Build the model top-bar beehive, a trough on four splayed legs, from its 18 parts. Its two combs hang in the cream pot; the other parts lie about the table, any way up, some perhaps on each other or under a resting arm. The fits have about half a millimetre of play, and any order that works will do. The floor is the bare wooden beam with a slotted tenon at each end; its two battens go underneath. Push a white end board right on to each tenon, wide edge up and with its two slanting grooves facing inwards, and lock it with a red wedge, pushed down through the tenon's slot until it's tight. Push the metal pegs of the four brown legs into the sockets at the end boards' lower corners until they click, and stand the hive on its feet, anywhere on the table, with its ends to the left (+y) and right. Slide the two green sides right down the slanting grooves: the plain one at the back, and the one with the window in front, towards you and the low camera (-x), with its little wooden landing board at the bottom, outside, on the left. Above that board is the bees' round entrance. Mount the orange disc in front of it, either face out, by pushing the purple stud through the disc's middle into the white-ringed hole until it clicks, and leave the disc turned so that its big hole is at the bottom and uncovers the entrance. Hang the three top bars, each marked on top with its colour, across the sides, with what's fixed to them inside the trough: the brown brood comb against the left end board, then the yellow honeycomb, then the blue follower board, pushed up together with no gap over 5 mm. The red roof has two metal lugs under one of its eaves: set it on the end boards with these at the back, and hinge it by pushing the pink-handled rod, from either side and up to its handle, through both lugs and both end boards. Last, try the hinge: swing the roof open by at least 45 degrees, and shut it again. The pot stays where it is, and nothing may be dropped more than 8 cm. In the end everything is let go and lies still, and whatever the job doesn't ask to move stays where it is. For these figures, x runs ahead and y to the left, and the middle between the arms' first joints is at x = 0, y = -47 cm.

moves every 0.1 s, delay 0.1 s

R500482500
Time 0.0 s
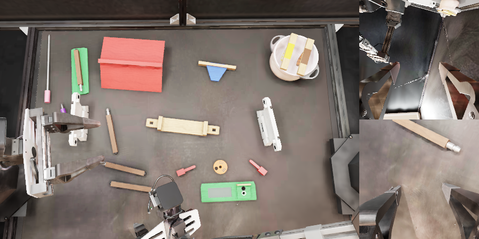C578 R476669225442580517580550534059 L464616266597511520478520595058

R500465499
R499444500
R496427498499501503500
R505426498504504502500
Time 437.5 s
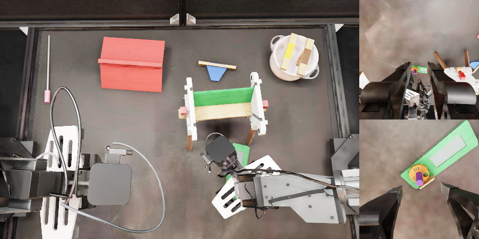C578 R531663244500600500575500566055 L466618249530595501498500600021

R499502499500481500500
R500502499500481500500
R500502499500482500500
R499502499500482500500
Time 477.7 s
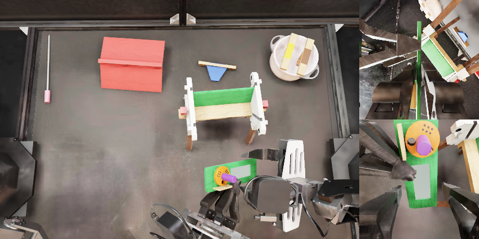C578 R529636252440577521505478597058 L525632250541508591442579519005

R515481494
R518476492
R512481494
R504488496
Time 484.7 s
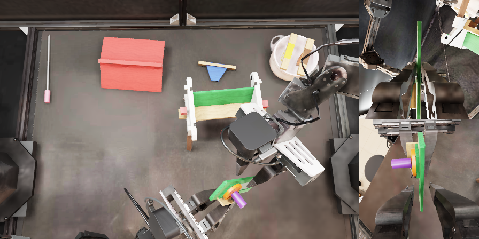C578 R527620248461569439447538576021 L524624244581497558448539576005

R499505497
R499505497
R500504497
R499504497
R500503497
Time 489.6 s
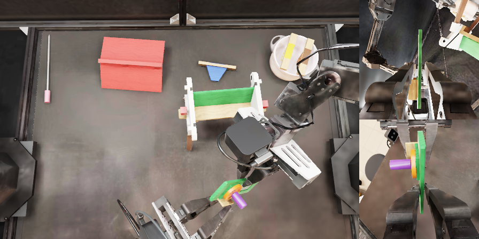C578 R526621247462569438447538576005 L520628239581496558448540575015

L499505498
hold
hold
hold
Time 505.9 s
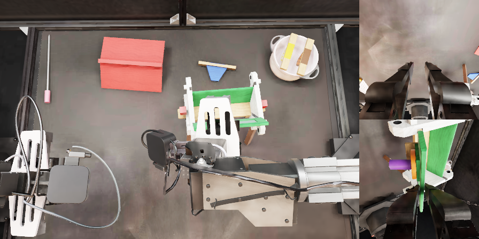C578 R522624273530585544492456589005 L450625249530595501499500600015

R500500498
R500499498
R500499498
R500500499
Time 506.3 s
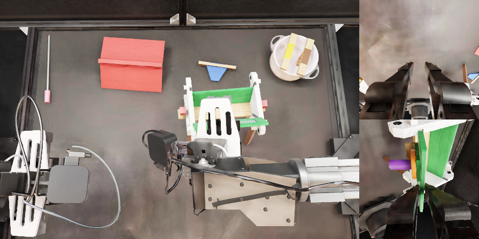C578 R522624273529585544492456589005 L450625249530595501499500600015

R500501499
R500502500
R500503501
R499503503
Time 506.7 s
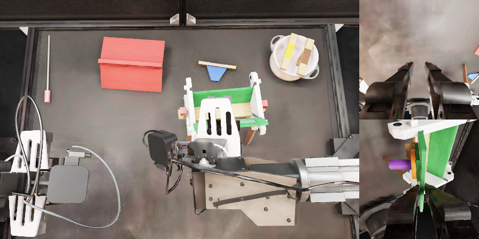C578 R522625274529585545492456589005 L450625249530595501499500600015

R499505503
R500504502
R500504501
hold
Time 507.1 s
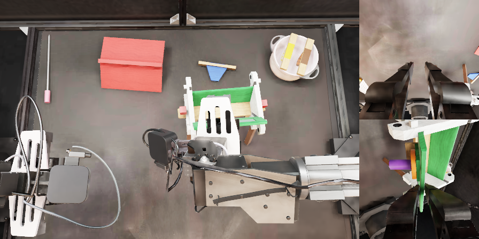C578 R522625274528585545492456589005 L450625249530595501499500600015

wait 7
R500503501
R500505502
R500507503
R500508504
R500508503
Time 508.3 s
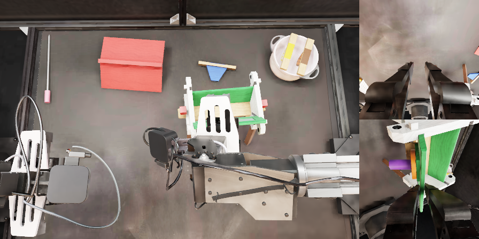C578 R522627275528585544492456589005 L450625249530595501499500600015

R500509503
R500508503
R500508503
R500507503
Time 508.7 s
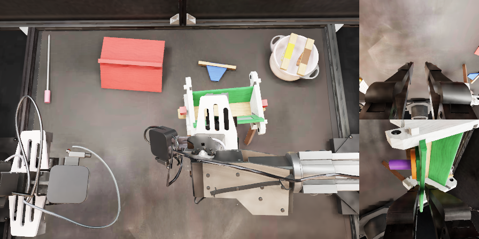C578 R522630276528585544492456590005 L450625249530595501499500600015

R499508503
R500507504
R499507503
R500508504
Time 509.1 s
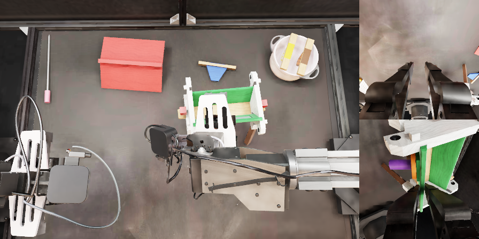C578 R522632277528585544492456590005 L450625249530595501499500600015

R500508502
R500508503
R499508504
R499507503
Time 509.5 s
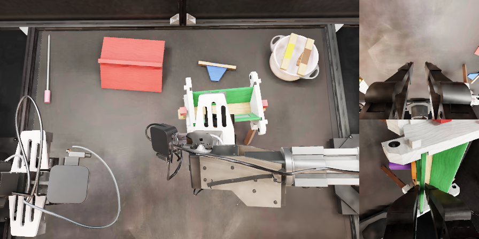C578 R522635278528585544492456590005 L450625249530595501499500600015

R500506502
R499504502
R500504503
R499505502
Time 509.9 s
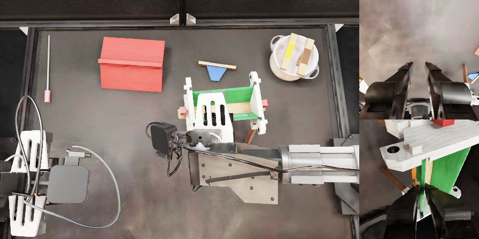C578 R522636279528585544492456589005 L450625249530595501499500600015

R500505502
R501505501
R500504501
R500504501
R500504501
R500504501
R500504502
R501504502
R500504501
R500502501
R501501500
R500501500500500500514
R500501500500500500513
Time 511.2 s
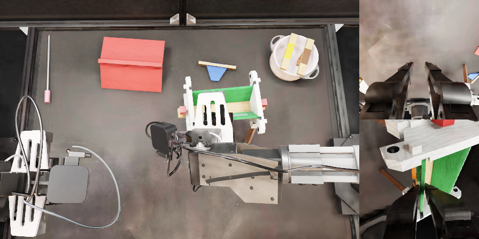C578 R522636279528585545492456589007 L450625249530595501499500600015

R501502500500500499510
hold
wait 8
R497486495
R494472489499499500500
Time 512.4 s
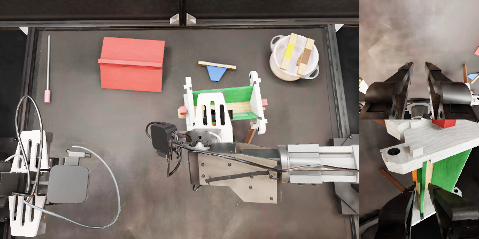C578 R522636279529585545492456589017 L450625249530595501499500600015

R505470498497492499500
R517475508495486499500
R519482512496489500500
R523485518495489500500
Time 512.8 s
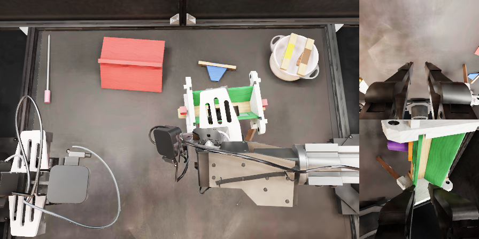C578 R525629280527586544481460590017 L450625249530595501499500600015

R528488522494487499500
R523489518495489499500
R524492520495489499500
R527495521494486498500
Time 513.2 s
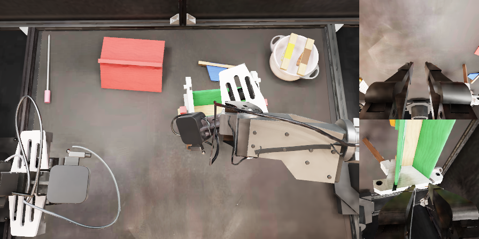C578 R534625288523588542465468588017 L450625249530595501499500600015

R523495517495489499500
R525498519495489500520
R527501521494486498520
R522501517495489499512
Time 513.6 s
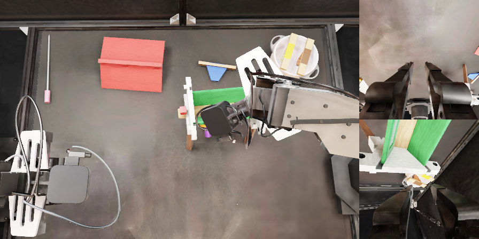C578 R543625295519590539449475582034 L450625249530595501499500600015

R524505518495489499500
R526507518495486498500
R522506516496489499500
R524510517495490499500
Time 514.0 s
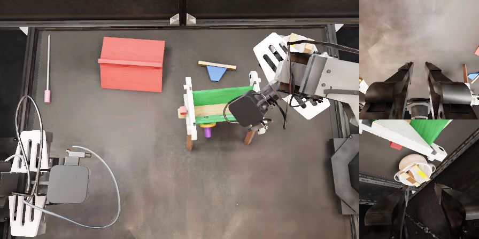C578 R552626302516592537437481575036 L450625249530595501499500600015

R526515518494487498500
R523514517495489498500
R524517517495489498500
R524521516495487498500
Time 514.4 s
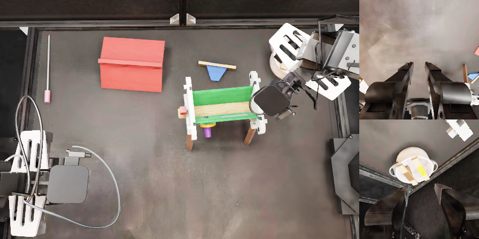C578 R560631309514593533425488565036 L450625249530595501499500600015

R523521516495488498500
R523522517495489499500
R523524516495488498500
R523525515495489498500
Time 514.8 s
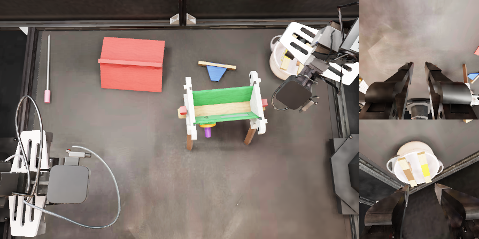C578 R569639316511595530415494552036 L450625249530595501499500600015

R519522514496491499500
R516520511496493499500
R513518508496494498500
R510515506496495499500
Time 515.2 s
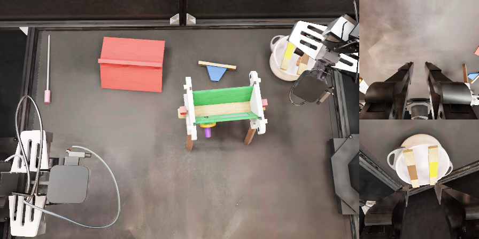C578 R575644321510595528410497544036 L450625249530595501499500600015

R505511503497497499500
R505509503498498499500
R504509502498497499500
R506509502497497499500
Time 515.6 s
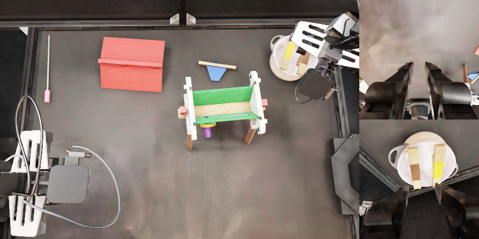C578 R577646322510596527409498541036 L450625249530595501499500600015

R506510503497497499500
R506510503498497499500
R505510502498498499500
R503507500
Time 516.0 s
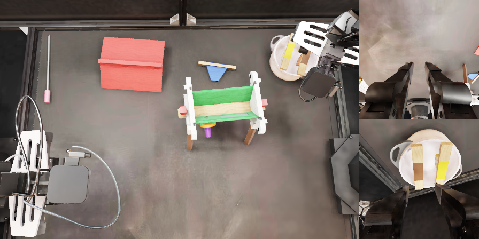C578 R579649324509596526407499537036 L450625249530595501499500600015

R501505500
R501504499
R501504499
R501505498
R500504499
R500503499
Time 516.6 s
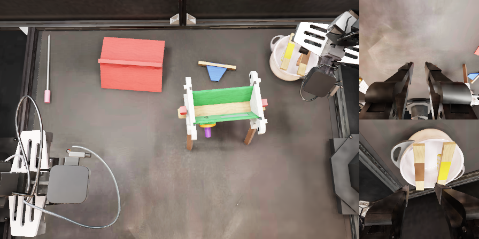C578 R579649324510596525407500537036 L450625249530595501499500600015

R500502499
R500502499
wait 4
R501507501
R501512503
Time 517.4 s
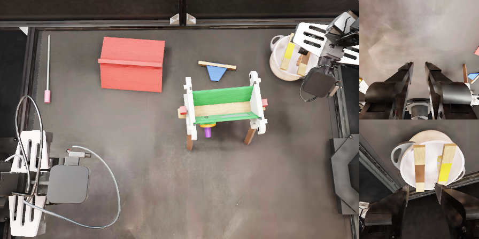C578 R579650324510596524407500536036 L450625249530595501499500600015

R502516504
R502516503
R502511502
R501509503
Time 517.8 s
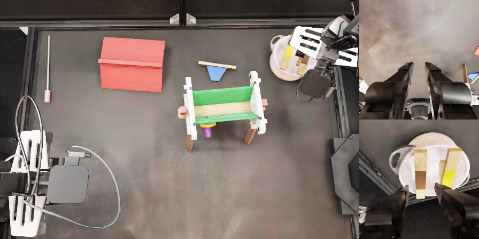C578 R580655325510596525407500536036 L450625249530595501499500600015

R502508502
R501509502
R502507502
R502506502
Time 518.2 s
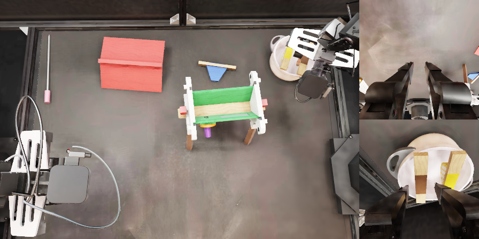C578 R580658326510596524407500536036 L450625249530595501499500600015

R502506502
R501505501
R501504501
R501503501
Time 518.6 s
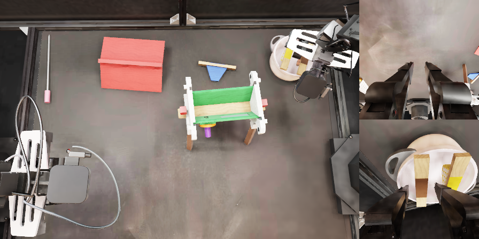C578 R580660326510596524407500536036 L450625249530595501499500600015

hold
hold
hold
hold
R501500499500500501464
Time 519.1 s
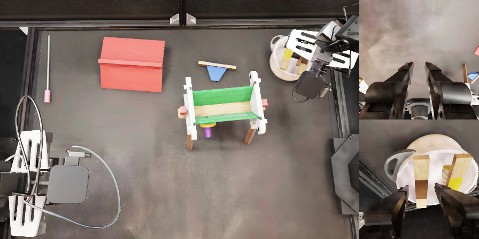C578 R580661326510596524407500536036 L450625249530595501499500600015

R500500499500500501464
R500498500500500500477
R499498500500500500485
R499498500500500501485
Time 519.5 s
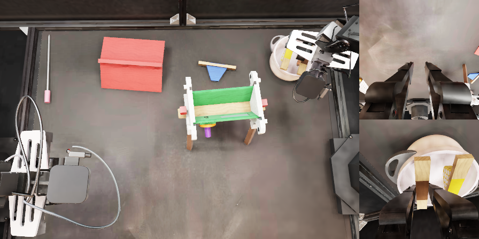C578 R580661326510597524407500537016 L450625249530595501499500600015

R499498501501499501485
R499498501
hold
hold
hold
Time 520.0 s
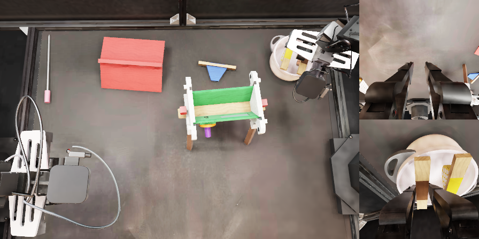C578 R580660326509596525407499536016 L450625249530595501499500600015

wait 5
R500484500
R501467500
R490452496500499500490
R480446492500498500490
R467447485500495501490
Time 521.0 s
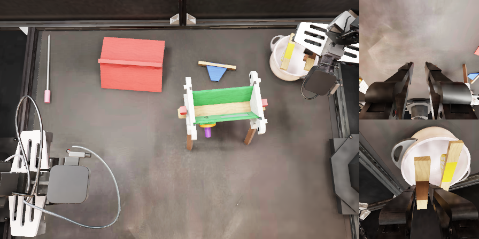C578 R579647325510596524406501535016 L450625249530595501499500600015

R460450481501493501490
R457452479501492501490
R456453479500493501490
R455455479500493501490
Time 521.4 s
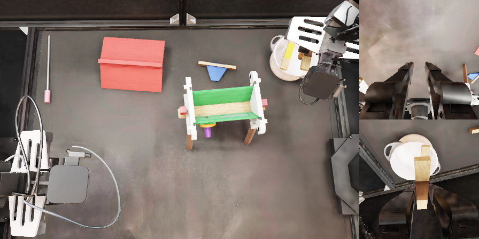C578 R566631317508596525404501526016 L450625249530595501498500600015

R454458478500492501490
R456467478500492500490
R459474480500493500490
R462478482500494500490
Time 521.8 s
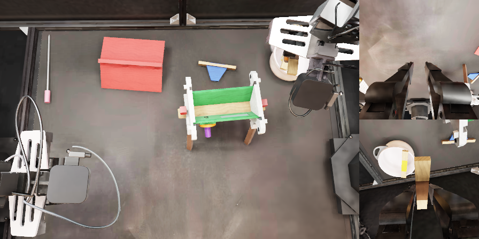C578 R552619310505596526401501517016 L450625249530595501498500600015

R462483482500494501490
R461486480501494501490
R461490480501494501490
R460494479500493501490
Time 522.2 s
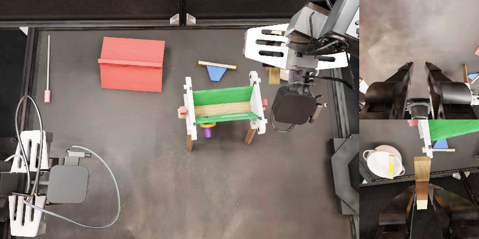C578 R542615304503596527401501511016 L450625249530595501498500600015

R460498478500493500490
R459500479500494501490
R459503478500493501490
R460506478500493501490
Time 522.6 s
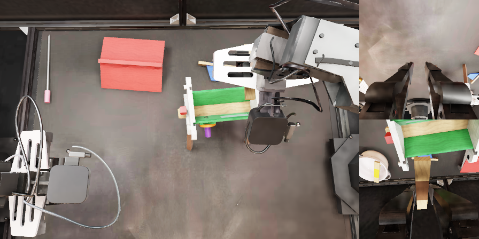C578 R528615296501596527400501501016 L450625249530595501498500600015

R461507479500494501490
R465510481501495501490
R470512483500495501490
R475512486500496501490
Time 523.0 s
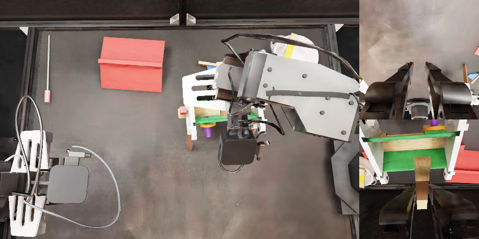C578 R517619290500596527400502494016 L450625249530595501498500600015

R483512491
R489512494
R494511496
R497512496
